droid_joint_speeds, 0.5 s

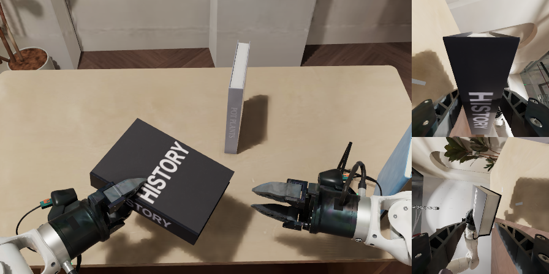R joints -46 -27 24 -83 125 52 35, 436 -125 214, 19 97 -12, 5 -13 -99, 62. L joints 103 -61 -85 -116 -113 29 12, 438 82 202, 71 -69 -11, -1 -17 98, 46. Camera 90 -61 831, 61 5 -79, 8 -100 0

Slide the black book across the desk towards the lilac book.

[-0.02, 0.46, 0.04, -0.53, 0.18, -0.55, -0.57, 0.41, -0.06, 0.06, 0.17, -0.17, 0.56, -0.24, 0.36, 0.98]
